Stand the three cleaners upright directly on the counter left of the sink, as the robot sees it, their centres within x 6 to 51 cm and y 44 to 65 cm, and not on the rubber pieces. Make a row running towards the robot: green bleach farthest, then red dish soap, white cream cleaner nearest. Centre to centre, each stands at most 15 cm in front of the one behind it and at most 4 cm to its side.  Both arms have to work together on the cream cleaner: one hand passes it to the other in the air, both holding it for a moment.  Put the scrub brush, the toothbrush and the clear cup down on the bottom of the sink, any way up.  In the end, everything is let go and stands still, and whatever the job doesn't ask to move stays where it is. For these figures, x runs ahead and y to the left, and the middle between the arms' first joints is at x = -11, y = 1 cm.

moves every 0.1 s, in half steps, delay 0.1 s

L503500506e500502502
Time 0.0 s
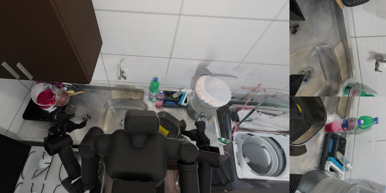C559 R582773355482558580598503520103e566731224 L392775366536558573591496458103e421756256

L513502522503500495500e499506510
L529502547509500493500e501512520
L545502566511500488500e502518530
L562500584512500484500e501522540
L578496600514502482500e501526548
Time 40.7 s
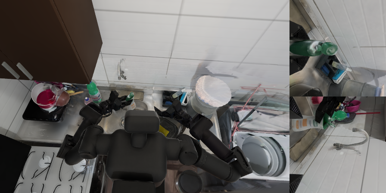C559 R527743384437532571573493568104e620723270 L479766399568547557564500423029e395755294

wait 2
L493500505499498496490e503502492
L468504517499494492490e507504477
L429512530500488486490e510504456
L386524536500482484490e511502436
L344544524498478484490e515498419
L306562500498476488490e519492406
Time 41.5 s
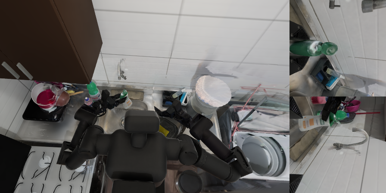C559 R527743384437532571573492568104e620723270 L463767405568538562569494428029e397755285

L281576464499476496490e520484398
L271584422497476505490e522474394
L276586385493478511490e522466398
L297578362490482514490e522462408
L331566358488486516490e518462423
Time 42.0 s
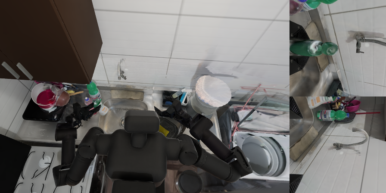C559 R528743384437532571573492568104e620723270 L411782390557537573580496440029e402751263

L376546378490490514490e514466442
L426528417491494509490e509478464
L469514464495498505490e504490485
L491504491
L497502496
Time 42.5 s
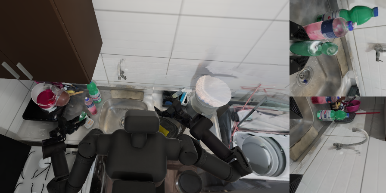C559 R528743384437532571573492568104e620723270 L390790369549546574583500445029e405745252

L498502498
L498502498
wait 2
L498500498500500500538
L498500498500500500538
L500500500500500500534
L500502500498500500515
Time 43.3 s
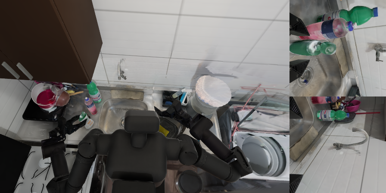C559 R528743384437532571573492568104e620723270 L389789369549546574583500444057e405745251

L495492491
L489482481
L477472465
L471466451e496466468
L469466452e494464469
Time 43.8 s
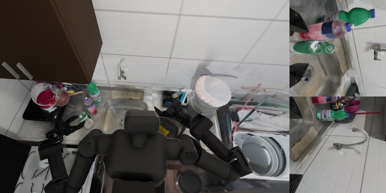C559 R528743384437532571573492568104e620723270 L386785364550546574583500444066e405742249

L471472453
L484484474
L493496491
L500500498
hold
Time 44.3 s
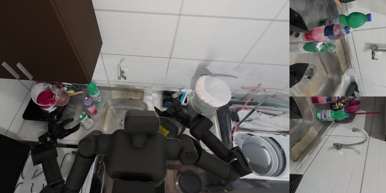C559 R528743384437532571573492568103e620723269 L382780358549547573583500444066e404737245

R505500503502500498500e497502496
R519506509503502495500e492508489
R541518517503504494500e485518478
R567532521501508490500e475526467
R592546524500512486500e466534458
R616560520496514482500e457538451
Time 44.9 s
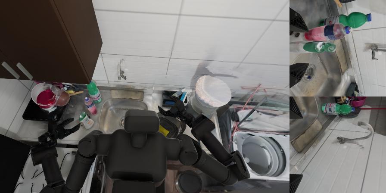C559 R538747387442534574574485565103e616727264 L382780358549547573583500444066e404737245

R636580507489518481500e450538446
R658596492483524480500e441538441
R671614464475528481500e433536439
R677622435467530482500e427532439
R676632403460534487500e423526442
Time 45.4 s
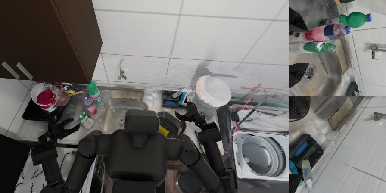C559 R576771384464554576581478554103e601737250 L382780357549547573583500444066e404737245

R666630372458536492500e420520444
R646626345455536496500e418514447
R620616328454536502500e421510454
R591598326458534506500e428506461
R566580333463532507500e435502469
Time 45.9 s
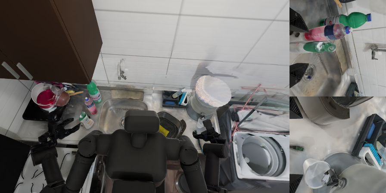C559 R613802348488582556593490535103e582741238 L382780357549547573583500444066e404737245

R543562355469528506500e446500475
R523542390477520507500e459498483
R509524434487512506500e477498491
R504510473494506503500e491500495
R499504492
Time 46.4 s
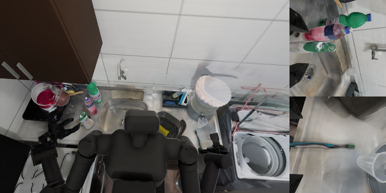C559 R622814320493592539598500519103e572741233 L382780357549547573583500444066e404737245

hold
hold
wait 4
R497522510500502500460
R494540517500504500460
R489544520502502500460
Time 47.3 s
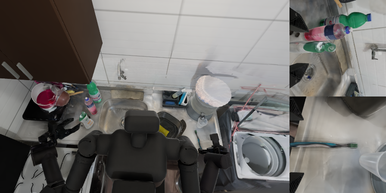C559 R622817320493592538599500517090e572742233 L382780357549547573583500444066e404737245

R494526513502502500460e516492500
R493520511500502502474e524488497
R499522504498500500484
R493524507500500500494
R493518511
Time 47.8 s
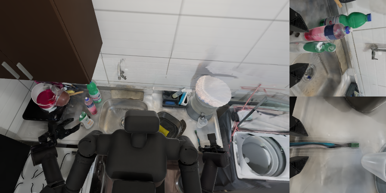C559 R621824323494592539599500515041e574742235 L382780357549547573583500444066e404737245

R495514509e518492500
R497512506500502500500e522488497
R498512500
R494512503
R497510505
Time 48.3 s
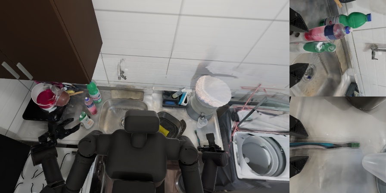C559 R620827324495592539599500514041e576742235 L382780357549547573583500444066e404737245

R497508506
R499504506e514492498
R499500504e514490498
hold
hold
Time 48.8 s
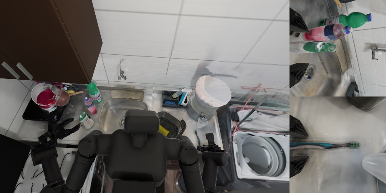C559 R620828325495592539599500514041e578741235 L382780357549547573583500444066e404737245

hold
hold
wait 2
R500500500500500500460
R500500500500500500460
R500500500500500500471
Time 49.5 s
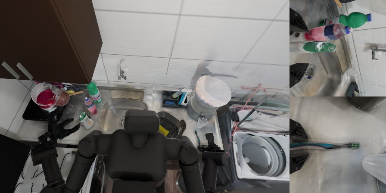C559 R620828325494592539599500514021e578741235 L382780357549547573583500444066e404737245

R502500498500500500489
R502500498500500500489e516488496
R502500498500500500489e518486496
R495488509
R487474526
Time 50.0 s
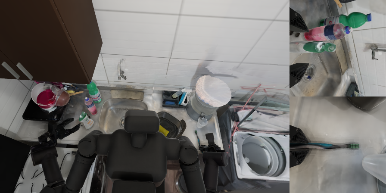C559 R620828325494592539599500514012e580740235 L382780357549547573583500444066e404737245

R479456553
R473446570
R464434590512498500490
R461428598520498501490
R459428597525498503490
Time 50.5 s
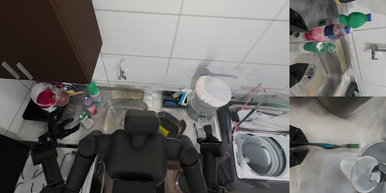C559 R614816339495591542599500513012e583744241 L382780357549547573583500444066e404737245

R459426595525498503490
R459426595525500503490
R459426597527498502490
R459426595527498502490
R458426593525498503490
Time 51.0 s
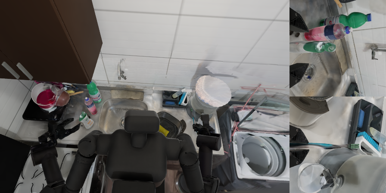C559 R605798362493580560599498513012e581752250 L382780357549547573583500444066e404737245

R457426595527498502490
R457424597527498502490
R456426593525498505490e504524560
R457424595525498503490e505522564
R467434579522498501490
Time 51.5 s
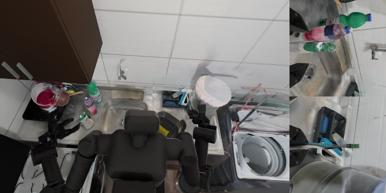C559 R596780385491565576599498513012e580759264 L382780357549547573583500444066e404737245

R467442567518496502490
R481470535510498501490
R489490512
R494502501
R496502501
